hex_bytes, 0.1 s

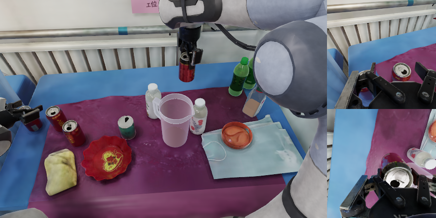R 82 558 693, 0 100 0, 40 0 -92, 67. L -511 634 554, 25 43 87, 96 0 -27, 88. Camera 818, -2 77 64, 100 2 0

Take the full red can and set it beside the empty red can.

6A87D77BD800800800B118908DF85D71F7F585F014
